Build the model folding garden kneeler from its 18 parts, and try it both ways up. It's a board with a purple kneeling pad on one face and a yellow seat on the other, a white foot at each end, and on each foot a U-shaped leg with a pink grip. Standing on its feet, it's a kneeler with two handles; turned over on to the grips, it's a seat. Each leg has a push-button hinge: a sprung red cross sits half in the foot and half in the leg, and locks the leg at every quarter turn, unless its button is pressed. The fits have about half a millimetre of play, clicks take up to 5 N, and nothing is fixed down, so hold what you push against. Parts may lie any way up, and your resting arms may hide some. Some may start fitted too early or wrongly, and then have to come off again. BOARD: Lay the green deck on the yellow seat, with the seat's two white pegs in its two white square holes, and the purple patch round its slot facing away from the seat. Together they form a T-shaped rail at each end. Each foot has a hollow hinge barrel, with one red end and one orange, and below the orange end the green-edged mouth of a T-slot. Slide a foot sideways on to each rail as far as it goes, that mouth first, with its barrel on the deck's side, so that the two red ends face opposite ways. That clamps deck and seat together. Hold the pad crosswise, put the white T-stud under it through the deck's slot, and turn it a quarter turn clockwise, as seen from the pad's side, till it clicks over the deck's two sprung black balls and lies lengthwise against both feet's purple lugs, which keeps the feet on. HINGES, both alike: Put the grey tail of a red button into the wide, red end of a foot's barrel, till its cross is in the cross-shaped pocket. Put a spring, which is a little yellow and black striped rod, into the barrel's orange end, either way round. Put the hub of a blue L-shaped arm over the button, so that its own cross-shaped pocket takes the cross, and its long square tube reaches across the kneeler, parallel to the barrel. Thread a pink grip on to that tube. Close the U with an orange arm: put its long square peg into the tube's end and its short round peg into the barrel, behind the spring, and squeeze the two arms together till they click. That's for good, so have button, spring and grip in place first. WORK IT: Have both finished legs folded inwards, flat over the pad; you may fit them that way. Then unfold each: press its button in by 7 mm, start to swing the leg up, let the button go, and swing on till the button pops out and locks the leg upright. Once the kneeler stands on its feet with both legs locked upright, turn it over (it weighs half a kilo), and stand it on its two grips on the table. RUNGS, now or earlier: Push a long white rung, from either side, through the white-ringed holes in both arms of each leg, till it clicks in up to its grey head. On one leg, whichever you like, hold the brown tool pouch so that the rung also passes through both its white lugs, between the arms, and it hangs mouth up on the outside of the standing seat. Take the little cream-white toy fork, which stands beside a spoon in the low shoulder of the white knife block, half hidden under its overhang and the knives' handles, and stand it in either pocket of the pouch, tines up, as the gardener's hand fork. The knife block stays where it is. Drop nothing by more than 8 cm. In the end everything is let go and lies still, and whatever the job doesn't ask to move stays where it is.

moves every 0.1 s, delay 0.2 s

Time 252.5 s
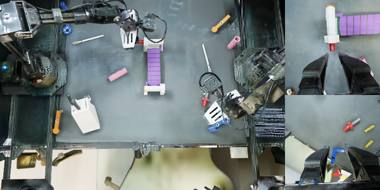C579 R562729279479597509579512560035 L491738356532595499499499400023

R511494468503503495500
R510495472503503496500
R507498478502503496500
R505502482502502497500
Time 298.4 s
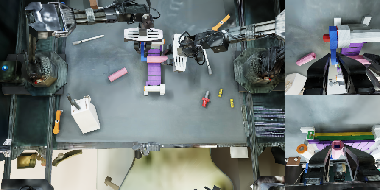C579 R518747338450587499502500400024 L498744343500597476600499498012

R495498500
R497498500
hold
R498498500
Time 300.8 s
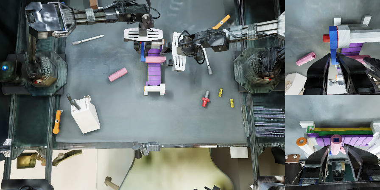C579 R518742337450587499503501400033 L498744343501597476600499498012

R528495484509485490500
R530498480510483489500
R533501477511482488500
R535502476511482487500
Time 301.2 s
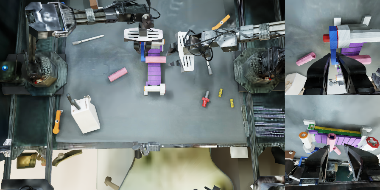C579 R525737333457590500517508402033 L498744343501597476600499498012

R537503475511482488500
R537503475511483488500
R528503483508488492500
R528505483507489492500
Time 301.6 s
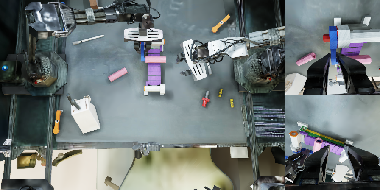C579 R536736324468595503539516409033 L498744343501597476600499498012

R531505482508488491500
R529505483508489491500
R530506482508488491500
R533507481509488491500
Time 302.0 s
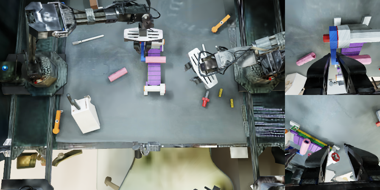C579 R545736317476597507554520418033 L498744343501597476600499498012

R530507483508489492500
R531507482508489492500
R533508482509488491500
R531507483509489491500
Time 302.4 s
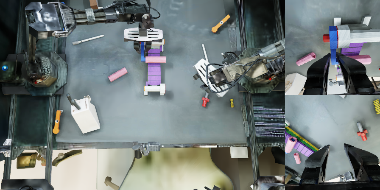C579 R554736310482598512567521429033 L498744343501597476600499498012

R531508482509488491500
R532508482509488491500
R529509484509489491500
R530510484510488491500
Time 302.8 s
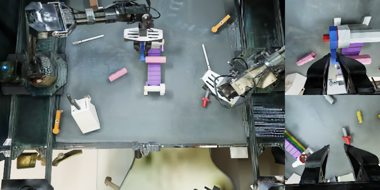C579 R564737302488598518579521442033 L498744343501597476600499498012

R531510482510487491500
R525508485509489492500
R525507483509488492500
R527508482511487491500
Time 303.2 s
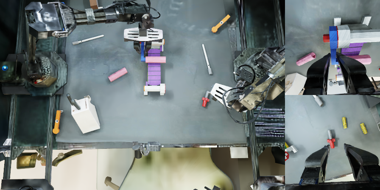C579 R575739295494596526589517457033 L498744343501597476600499498012

R522506484508489493500
R522507484509488492500
R522507485510487492500
R518506488508489493500
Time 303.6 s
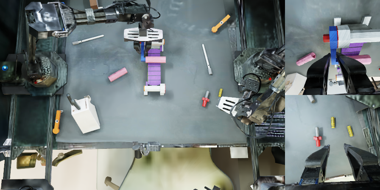C579 R583741289498594534595513472033 L498744343501597476600499498012

R516506489508489494500
R514507491508490493500
R515508491509489493500
R511509495507491495500
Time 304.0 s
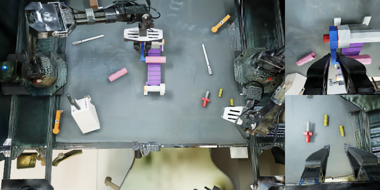C579 R590743284500591541599506486033 L498744343501597476600499498012

R508510499506494496500
R505510502505495497500
R503509502504496498500
R502508502503497499500
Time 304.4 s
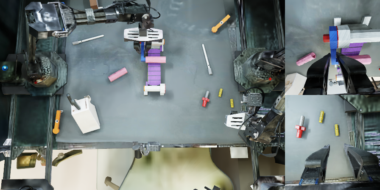C579 R593746282501588547600501497033 L498744343501597476600499498012

R502507504503498499500
R502507506
R501508508
R501508509
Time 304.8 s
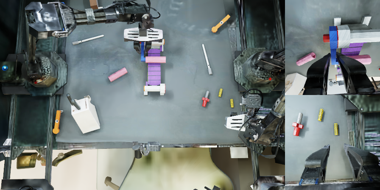C579 R594748281501588548600499500033 L498744343501597476600499498012

R501506509503500500500
R501505508503500500500
R501504508503500500500
R501503508503500500500
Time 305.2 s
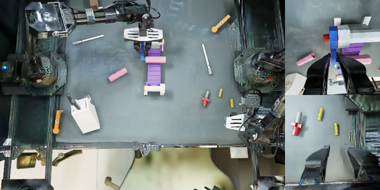C579 R594749281500588547600499500033 L498744343501597476600499498012

R501503507503500500500
R501502507503500500500
R501502506
R501502504
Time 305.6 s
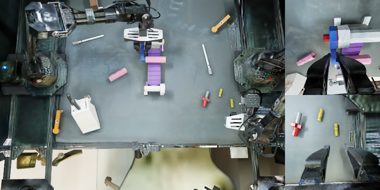C579 R594749282500588548600499500033 L498744343501597476600499498012

R500501502
hold
hold
hold
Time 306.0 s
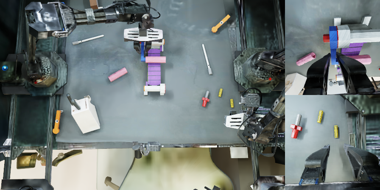C579 R594750283500587550600499500033 L498744343501597476600499498012

hold
R500504503
R501507505500499499500
R501512507
R502515509500498499500
R501513508
R500512507
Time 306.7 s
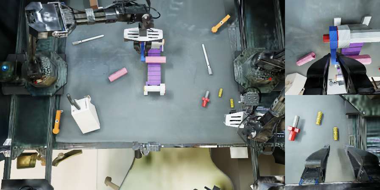C579 R595753285500587550600499501033 L498744343501597476600499498012

R499510505
R499509505
R499507505
R498506504
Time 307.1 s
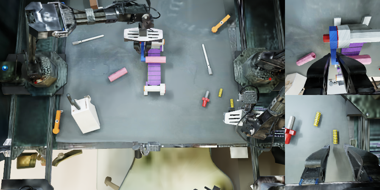C579 R595757287500586550600499503033 L498744343501597476600499498012

R499506504
R499507504
R499506503
R498504502
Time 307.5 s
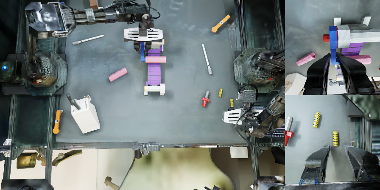C579 R596759289500587550600499503033 L498744343501597476600499498012

R499502502
R499501501
R499501501
R499501501499500500467
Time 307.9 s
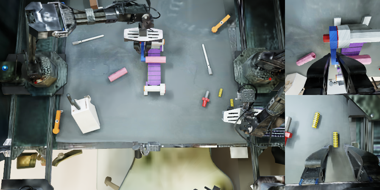C579 R596760289500587550600498503033 L498744343501597476600499498012

R499500501500500500467
R499500500500500500481
R500500500500500500491
R500500500500500500492
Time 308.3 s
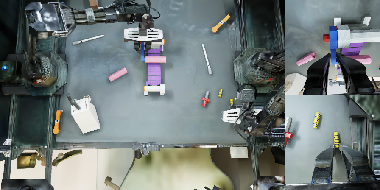C579 R595760289500587550600499503010 L498744343501597476600499498012

R500500500500500500492
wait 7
R500494500
R500488500
R497480504499496500491
R493475505498492500492
R486478514499486501491
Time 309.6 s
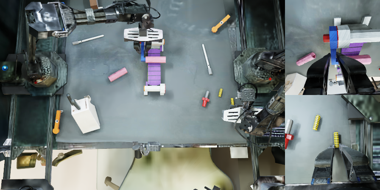C579 R595758290500586551600498503010 L498744343501597476600499498012

R481482521499481501491
R476487527500479502492
R474488529500480502492
R480492521499486502492
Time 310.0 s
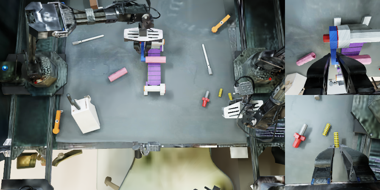C579 R590751296491586549598498522010 L498744343501597476600499498012

R480493521499487502492
R477493525500485502492
R477492524500486502492
R476493525499486502492
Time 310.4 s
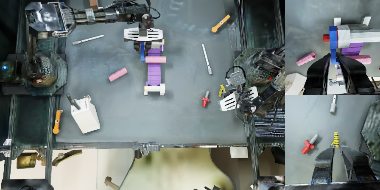C579 R583749304481587546591498540010 L498744343501597476600499498012

R475493527500485502492
R475494527500486502492
R474493527500486502491
R472493529500485502492
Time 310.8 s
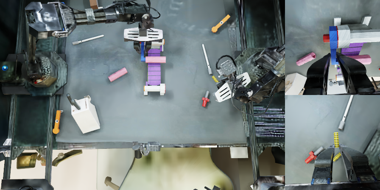C579 R575746314473587542583498556010 L498744343501597476600499498012

R472494529500486502492
R472494530500486502491
R472494530500485502492
R472494529499486503492
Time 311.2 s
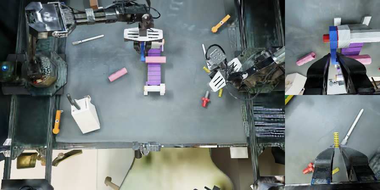C579 R566745324466587537571498570010 L498744343501597476600499498012

R471495529499486503492
R471495529499485503492
R472495527500486502492
R469494527499486503492
